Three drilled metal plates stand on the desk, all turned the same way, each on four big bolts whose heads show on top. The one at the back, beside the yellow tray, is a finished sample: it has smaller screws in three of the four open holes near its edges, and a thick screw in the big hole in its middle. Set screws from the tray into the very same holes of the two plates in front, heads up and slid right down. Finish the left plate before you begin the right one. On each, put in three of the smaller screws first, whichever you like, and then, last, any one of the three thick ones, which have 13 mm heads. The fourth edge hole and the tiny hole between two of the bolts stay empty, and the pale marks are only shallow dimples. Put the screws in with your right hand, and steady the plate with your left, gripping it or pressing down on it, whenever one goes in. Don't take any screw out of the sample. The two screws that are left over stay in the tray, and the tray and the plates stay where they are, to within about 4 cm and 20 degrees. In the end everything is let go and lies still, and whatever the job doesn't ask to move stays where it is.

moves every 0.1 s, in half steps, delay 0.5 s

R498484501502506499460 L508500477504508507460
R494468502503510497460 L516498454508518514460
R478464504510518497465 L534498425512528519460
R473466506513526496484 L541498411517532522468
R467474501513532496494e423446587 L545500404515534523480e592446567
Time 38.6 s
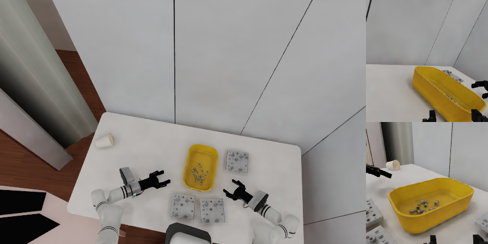C562 R567825333437545563571500570064e577757264 L487816343587528541549461422064e440757281

R455472509513530496500e442434588 L549502398512540528500e588426580
R455470517511534495500e447436570 L553498395512542528500e579426564
R468474520508534491500 L543500404512540526500
R478480519501536489500 L529514421513532523500
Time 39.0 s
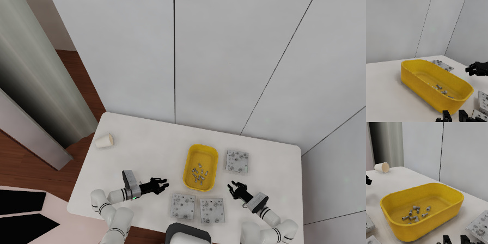C562 R569819333448543574580494560019e566758267 L489816333588535532542473414012e450757280

R479486514495536491500 L526522426512526521500
R478486517491532490500 L517526443507518517500
R481488514484530488500e464416540 L512524463503512510500
R480488516476524488500e482396547 L506514484501506504500
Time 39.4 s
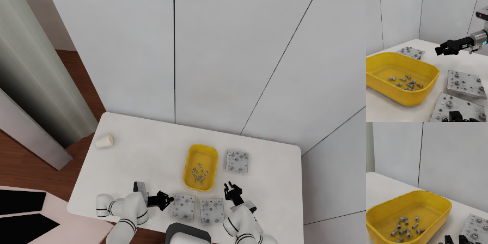C562 R563815334472538588593487535016e554747280 L498817312586548516523490403000e465746291

R488482524472524491500 L500504494
R488482524469520493500 Le484482523
R485486521465516496500 Le479478529
R485486521462510499500e514376513 L493500510
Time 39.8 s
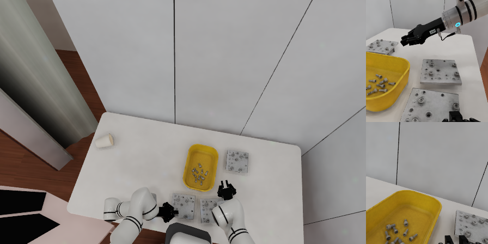C562 R559814335499545589598482510016e543734287 L503821299582558506508499400000e473739294

R480488518460506499500e515388502 L496500507
R479486521465502502500
R472490517467498508500 Le474478526
R475494514469490509500 Le469474530
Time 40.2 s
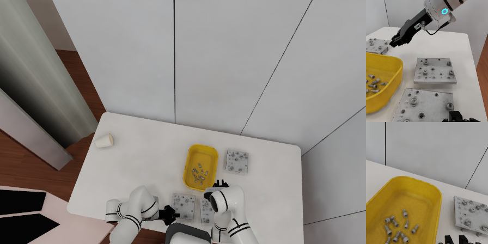C562 R555814336516565574597476500016e540711294 L504823297581558504506499400000e473738295

R469496515474486512500 L492500509
R470500511481480514500
R463502509488474516500 L505498496e475482520
R477506507494472516500 L503500497e469478524
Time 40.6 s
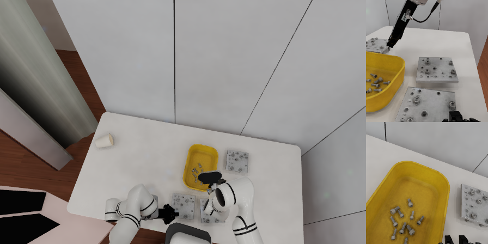C562 R552814338518583552597475506016e541691295 L504823297581558504506499400000e471736297

R481504514503470518500 L493500506
R494506514509472518500
R500510515514472519500 L505498496
R500516513516474518500 L503500497e475484516
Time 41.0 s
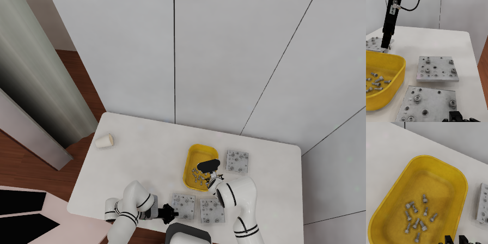C562 R546813340505592539596484523016e544685294 L503823297581558505506499400000e468734300

R503522512518476518500 Le473484516
R501530510515478514500 L493500504
R502540506512484511500
R493544504507490508500 L504498499
